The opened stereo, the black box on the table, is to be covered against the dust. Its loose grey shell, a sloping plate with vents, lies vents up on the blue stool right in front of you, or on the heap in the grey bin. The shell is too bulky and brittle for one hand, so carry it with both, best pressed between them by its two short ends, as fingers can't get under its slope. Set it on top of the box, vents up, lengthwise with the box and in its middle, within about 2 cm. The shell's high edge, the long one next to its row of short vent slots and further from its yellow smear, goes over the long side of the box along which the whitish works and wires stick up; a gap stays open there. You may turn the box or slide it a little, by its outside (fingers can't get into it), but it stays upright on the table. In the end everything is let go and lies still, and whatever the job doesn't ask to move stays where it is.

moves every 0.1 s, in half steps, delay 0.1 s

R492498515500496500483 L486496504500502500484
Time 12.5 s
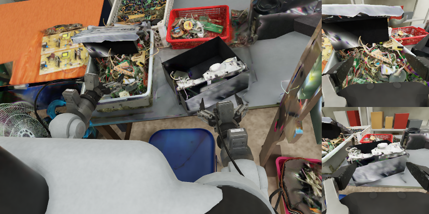C557 R517666358495529596600501505101e523640196 L423667400526530592596500473101e381656243

R484498531502492500483 L473492508500504502484
R470494557502484502471e559532558 L450486517501504504471e438486521
R459496570502480502480e570538579 L439482523500506502480e427480526
R452490592504476497471 L419476530501510504471
R442494605500472500480 L407472531501510504480
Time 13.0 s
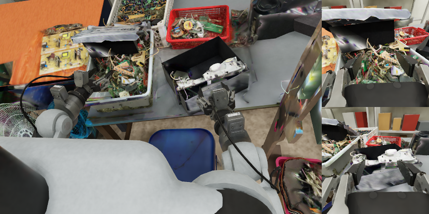C557 R509665372481528594598502520063e532647211 L412664403533530589594500465064e370652247

R443488613500472500471 L398472537499508506471
R445488613500472500480 L404474536497510507480
R443490611498472500471 L408472537499510504471
R445490611498472498480 L411472539499510504480
R443488611496472499471 L417474542497510505471
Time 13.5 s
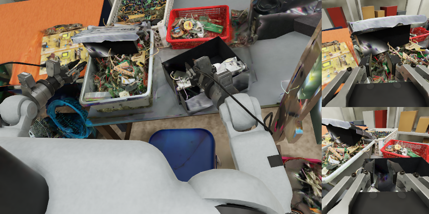C557 R493662400457529585589502545020e541654246 L391657412541533585589502455021e354645258

R443490611492472499480 L420470548496508503480
R443486611492472497491 L433472552496508503491
R441486611489474495500 L441474557496510503500e453452571
R439484610487474496500 L461474564496512501500e461452582
R438480608485474494500e491420663 L469474569496510501500
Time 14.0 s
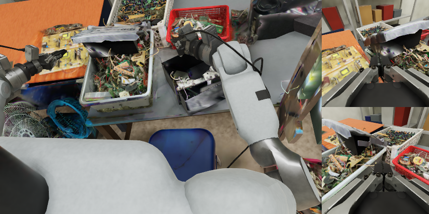C557 R477658426437536569575506566000e542646286 L376650425549536579584502446000e343635275

R442480603483478492500e482402658 L486472575496510501500
R443478599480480491500 L495472577496510501500
R450482578482486490500 L499474567496508501500
R465482564487492492500 L500480555496506501500
R478494542489494493500 L501486538
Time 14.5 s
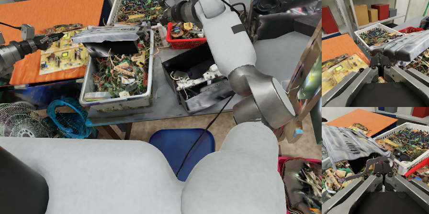C557 R462652447430549551564512576000e535625318 L375643441556539573579500439000e342628294

R484496531491496495500e478436547 L504490530498504498500
R494498517e493462525 L504498514
R501504508 L499498506
R500504500
hold
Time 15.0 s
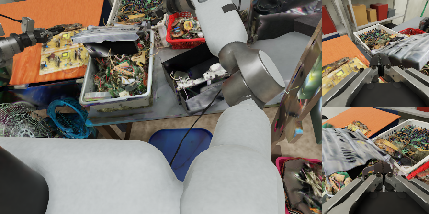C557 R460651451430553548563513577000e531616326 L375642444557540572578499438000e344625301

hold
hold
hold
Re521478505
Re540456509
R508506501501498494500e544442512
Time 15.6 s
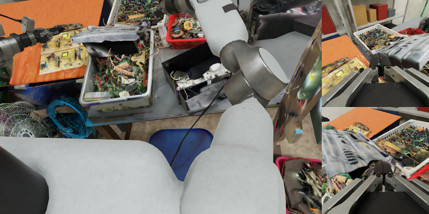C557 R459651451429551548563515576000e534612326 L375642444558540572578499438000e344625301

R508506501501498494500e536436515
R508508503e530432514
R512510502501500494500e522430515
R512508500501500494500e514428514
R510506501501500494500e506428515
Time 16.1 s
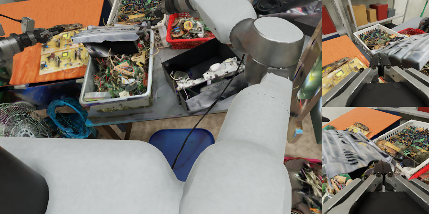C557 R459651451429551548562515577000e540595330 L375642444558540572578499438000e344625301

R508506501501500494500e494428517
R508506501e484428516
R504506497501498494500e474432518
R504506499501498494500e466436517
R504504499e458440516
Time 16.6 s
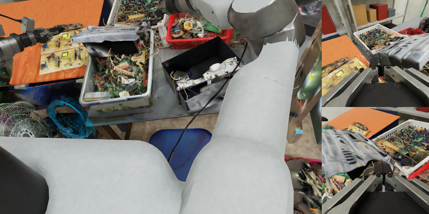C557 R459651451429552548563515576000e537579334 L375642444558540572578499438000e344625301

R506504499e452444515
R510504501e445450514
R508506499e455466510
R506506499501498494500
R504500499
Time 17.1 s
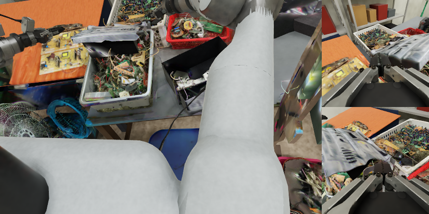C557 R460652451430553548563513576000e527569337 L375642444558540572578499438000e344625301

R498496500
R498496500
R498496500
R498496500
R498496502
R498496502
R498496500
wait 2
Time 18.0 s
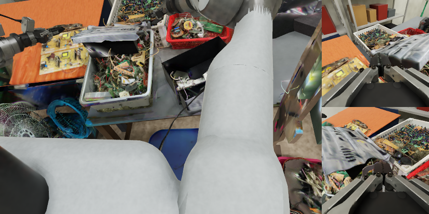C557 R460652451430553548563513577000e527569337 L375642444558540572578499438000e344625301

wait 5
R499522496 L502524498
R495546493 L505546495502502500500
R486562490 L517562490500504498500
R478560489 L525564488498504498500
R473540494e498538500 L531546492498504498500
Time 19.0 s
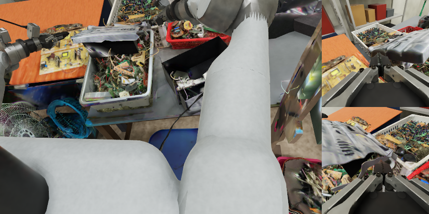C557 R458661449430553548563513577000e526573337 L378651443560538571577500436000e346628300

R471526496e502530500 L535530493498504498500
R469504498501500504500 L532514496
R473500498 L529506494500504500500
R473498496500498502500 L523504495
R475496491499496504500 L521506493500504498500
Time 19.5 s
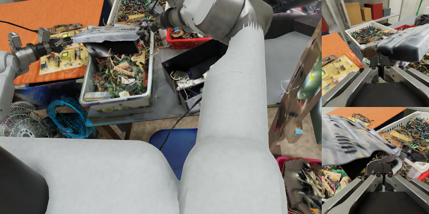C557 R452664449430553548563512577000e525578338 L384654443561538569575499434000e348630300

R470490490499496504500 L527502494
R464486489501496504500e508508499 L531498494
R464478489501494504500e512504498 L531490492500506498500
R464468489497494508500 L529482492500506498500
R464460487499494508500 L527470492499506496500
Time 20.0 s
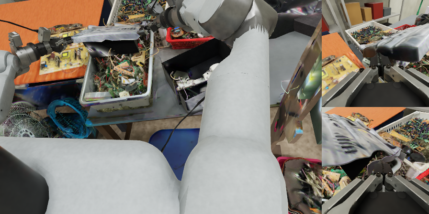C557 R453664449431554548563512577000e527578337 L385654442561539569575499434000e347630300

R464450489501494506500 L529458494501506496500
R464452489501494506500 L529460494502506498500
R464458489499492506500e508492499 L529464492502506498500
R464472487499492506500e506502499 L529474494501506496500
R462478487499494508500 L527484494501506496500
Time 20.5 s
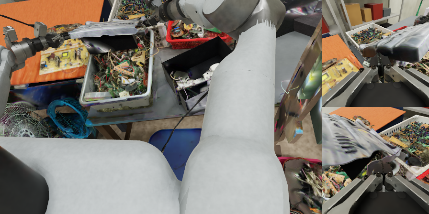C557 R453656450430554548562512578000e529575337 L385647442561539569575499434000e346629300

R464486485499494506500 L527492494502506498500
R464488485499494506500 L527494492502506498500
R464488485499494506500 L527494492501506496500
R464488485499494506500 L527494492499506496500
R464488485499494506500 L527494492500506498500
R464488485499494506500 L527494492500506498500
R466488485499494506500 L527494492502506498500
R466488485499494506500 L527496492502506498500
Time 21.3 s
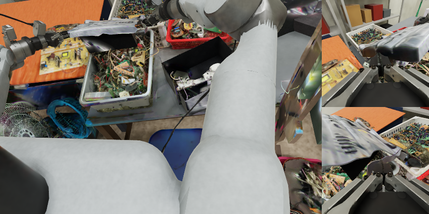C557 R453656450430553548562512578000e530575337 L385647443561539569575499434000e346628300

R466488485499494506500 L527496492502506498500
R464488485499494506500 L525496492499506496500
R464488485499494506500 L525496492499506496500
R467478482499492504500 L529486490500506498500
R471466480501492504500 L533474489500506498500
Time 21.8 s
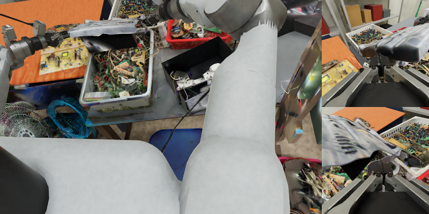C557 R453656449430554547562512578000e530573336 L385647442561539569575499434000e346628300

R481446478502488502500 L542454484503508495500
R488438475502484500500 L550442481503510495500
R511434464503478495500 L572442468506512497500
R530438457505474491500e538456485 L593442455508512497500
R552450452504472487500e542462482 L613460442508514497500
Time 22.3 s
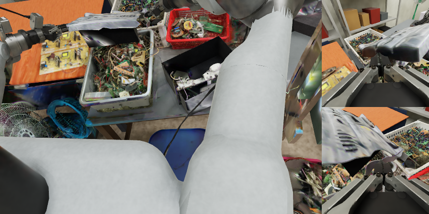C557 R462645444429558540552505585000e536565334 L394635438564537568573500431000e345629298

R560460453504474487500 L622474434508514497500
R569476456506474485500 L627490429505512495500e503524461
R569488456506474483500 L627498428505512495500e503522461
R569498460505474481500 L629514423506512499500
R568502464507474481500 L629516423506508497500
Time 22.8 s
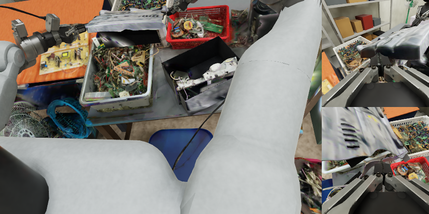C557 R486643434434570528533494594000e544558330 L418633425566532568570505429000e346634289

R566508468507476481500 L628520421504506497500
R565512471505476481500 L626522420504506497500e517528463
R563514473505476479500 L624522420501506496500e517524465
R561516475505478479500 L624524418499506496500
R559520477503478479500 L622526420499502496500
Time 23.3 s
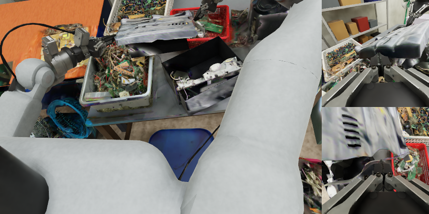C557 R509649426447583520512484598000e546556328 L442639411565530570571507430000e353642280

R557524478503478479500 L620528420499500496500
R552530483505478479500 L620530418499500496500e538530470
R548532483505478479500 L616530421497498496500e539528474
R541532488505482481500 L613528426497498496500
R535532491506482483500 L605526431499498494500
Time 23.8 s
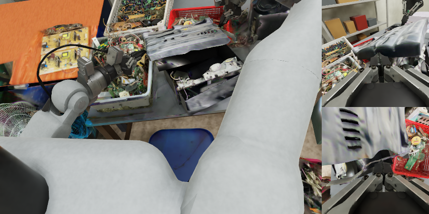C557 R530658423465592517492479597000e546556328 L466648396560530574576508436000e363650273

R519528491504484487500 L587524443499498496500
R509528491501486492500 L576522451497498496500
R495522491499488496500 L556514466e522510497
R487520494500490500500 L546510469497502496500e508504503
R475510495501492504500 L528502484
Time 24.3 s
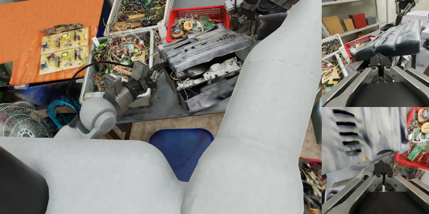C557 R540663422474595517481478596000e546557328 L479654387556531577579507439000e372655269

R471506494499494504500 L519494491
R467504493499494504500 L514490496
R467504493499494504500 L514488496
R467504493499496504500 L513488494
R467504493497496507500 L513488494
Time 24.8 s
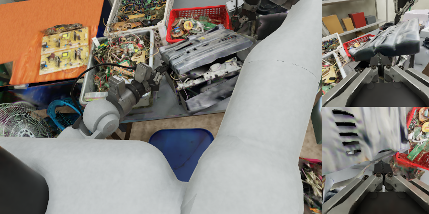C557 R540663422474595518481477595000e546557328 L480655387556531576579507439000e372655269

R467504493497496507500e502506502 L513488494
R467502495499496506500 L513488494
R465500497499496506500 L513488494
R465502495499496506500 L513488494
R465502495499496506500 L513490494
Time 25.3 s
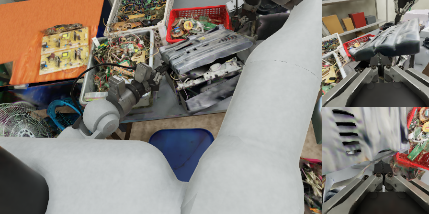C557 R540664422474595517481477595000e547557328 L480655387556531577579507439000e372655269

R467502495497496507500 L513488494
R467502495497496507500 L513488494
R465502497499496506500 L513490494
R465502497499494506500 L513490494
R465502495499494506500 L513490494
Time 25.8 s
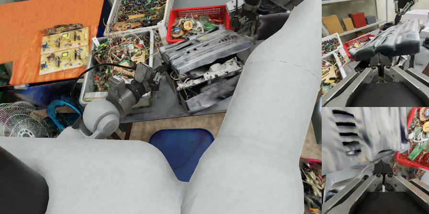C557 R540664422474595517481478596000e547557328 L480655387556531577579507439000e372655269

R465502495499496504500 L513490494
R465510495 L513496494
R467518493499496504500 L511504494
R466532491 L511516492
R464542491496496503500 L509528489
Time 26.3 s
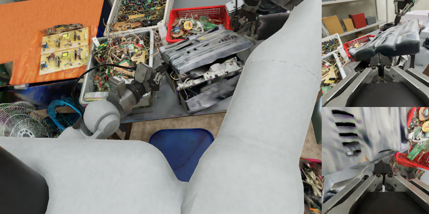C557 R540666422474595518481477595000e547558328 L480656387556530577579507439000e371655269

R466542491 L510528488
R467536493499498504500 L510526488e487494506
R469528494 L513518490e487494510
R470524490 L509512495
R471520492499496504500 L510502497
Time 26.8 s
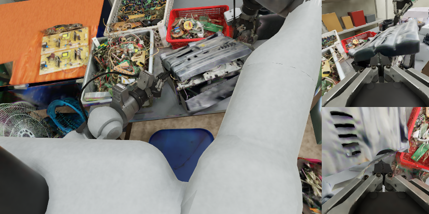C557 R540673422475595518482477596000e546561329 L480663386557531576579507439000e369654268

R471520492499496504500 L510502497
R470518490496496503500 L510500497
R470518488496496503500e502514502 L509498495
R472516488496496503500e504514501 L511494494
R470516486495496507500 L511494494
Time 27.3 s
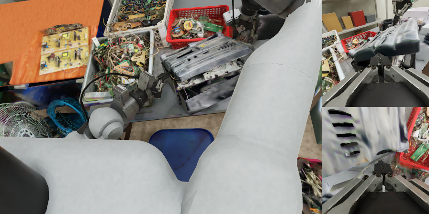C557 R539673423476595519481476595000e546562329 L480664386557530577579507439000e369654268

R472516486495496507500 L509496495
R472516486497496505500 L509496495
R472516486497496505500 L511494494
R472514486495496505500 L511494494
R472514486495496505500 L509496495
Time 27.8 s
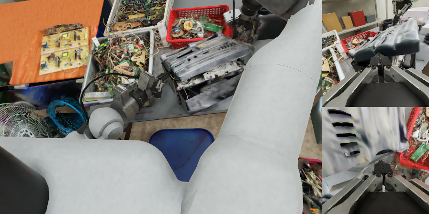C557 R539673423475595519481476595000e547563329 L480664386557530577579507439000e369654268

R472516486497496505500 L509496495
R472514486497496505500 L511494494
R472514486497496505500 L511494494
R480512489496498503500 L508496497
R487508494 L506498497500502500500
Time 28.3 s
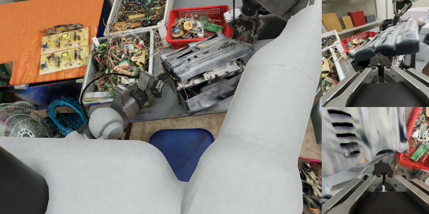C557 R539673423475595519481476595000e547563329 L480664386557530577579507439000e369654268

R498504498500498500500 L499498496
R506500501502500498500 L495498497
R515498504501502496500 L480494491
R523496507503502493500 L468492486500498500500
R520480509503502493500 L472480490
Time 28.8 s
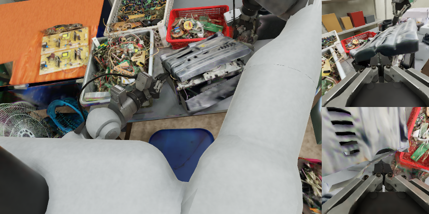C557 R541673424477595520480475595000e547562329 L477663385557530576578507438000e366653268

R511464507 L483466492502498498500
R509446509502502498520 L483446496506500497520e477488505
R508434511502502498520 L481438495504500497520e473484508
R508430511502502498540 L482432499504500497540
R505434509502502498540 L486430498506500497540
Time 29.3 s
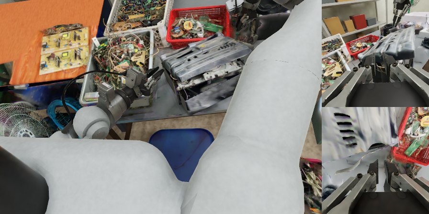C557 R543660425480596521480475595026e547556328 L473651383558527577579506438027e361650267

R503448508502500498540 L488446498506500497540
R501462506502500500540 L492458499504500497540
R498482502500500500540 L494480499502498500540
R498494502500500500531 L498492500500498500531e491494509
R498500502500500500516 L500500500500500500517e489494510
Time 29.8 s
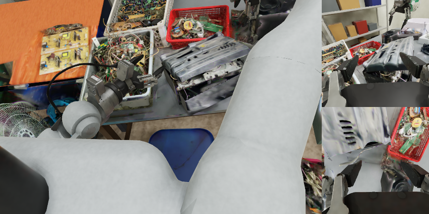C557 R544652426481596522480474595094e547551327 L471643383558525578579507439095e359649268

R498500500500500500506 L500498500500502502506
hold
hold
hold
hold
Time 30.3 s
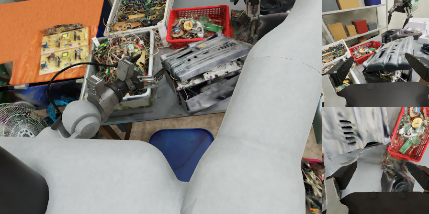C557 R544652426481596522480475595100e547551327 L471643383558525577579507439100e358648269

hold
hold
hold
hold
hold
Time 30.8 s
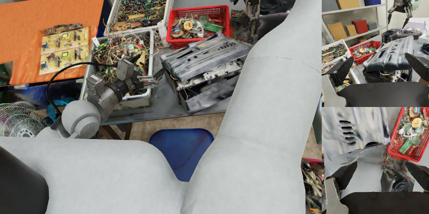C557 R544652426481596522480475595100e547551327 L471642383558525577579507439100e358648269

hold
hold
hold
hold
hold
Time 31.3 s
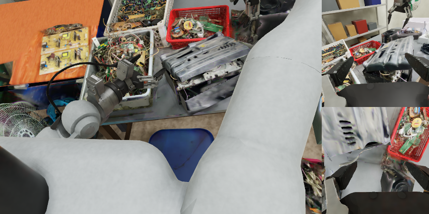C557 R544652426481596522480475595100e547551327 L471642383558525577579507439100e358648269

done
